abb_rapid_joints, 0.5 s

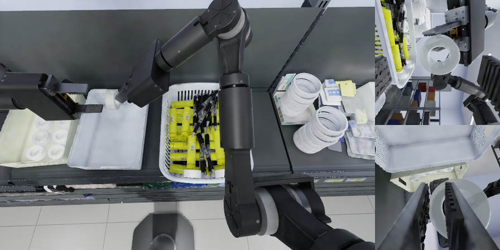R joints -59 99 90 -83 47 110 119, 518 -30 199, -11 77 -63, -98 1 18, 13. L joints -104 -100 102 -93 -78 79 -20, 506 45 200, 0 -100 -1, 0 -1 100, 72. Camera 256 -177 554, 45 -3 -89, -3 -100 2
T_ROB_R: MoveAbsJ [-59.5,98.8,90.2,-83.2,46.8,110.2,118.6], vmax, fine, tool0;
T_ROB_R: g_MoveTo 12.8;
T_ROB_L: MoveAbsJ [-104.2,-100.4,102.1,-93.0,-78.1,79.3,-19.6], vmax, fine, tool0;
T_ROB_L: g_MoveTo 72.5;

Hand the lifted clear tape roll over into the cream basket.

T_ROB_R: MoveAbsJ [-58.9,98.2,88.9,-82.7,47.7,109.5,119.6], vmax, fine, tool0;
T_ROB_R: g_MoveTo 0.0;
T_ROB_L: MoveAbsJ [-104.4,-100.0,103.1,-93.0,-78.4,78.8,-20.2], vmax, fine, tool0;
T_ROB_L: g_MoveTo 71.5;
